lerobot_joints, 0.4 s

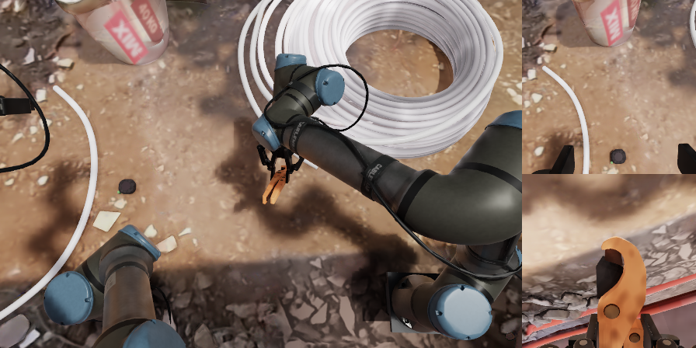R joints -42 -121 -87 -100 127 52, 324 -38 278, -76 3 -65, -19 -96 19, 37. L joints -45 -54 -109 -85 72 41, 374 507 582, 49 2 -87, 1 -100 -1, 87. Camera 83 -1 1155, 27 2 -96, 3 -100 -1
{"right_j1.pos": -42.0, "right_j2.pos": -120.7, "right_j3.pos": -86.6, "right_j4.pos": -100.0, "right_j5.pos": 127.5, "right_j6.pos": 51.6, "right_grip.pos": 43, "left_j1.pos": -44.8, "left_j2.pos": -53.6, "left_j3.pos": -109.3, "left_j4.pos": -85.3, "left_j5.pos": 72.1, "left_j6.pos": 40.7, "left_grip.pos": 100}

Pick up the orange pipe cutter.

{"right_j1.pos": -40.6, "right_j2.pos": -123.6, "right_j3.pos": -82.9, "right_j4.pos": -101.4, "right_j5.pos": 129.5, "right_j6.pos": 53.1, "right_grip.pos": 0, "left_j1.pos": -44.8, "left_j2.pos": -53.6, "left_j3.pos": -109.3, "left_j4.pos": -85.3, "left_j5.pos": 72.1, "left_j6.pos": 40.7, "left_grip.pos": 100}
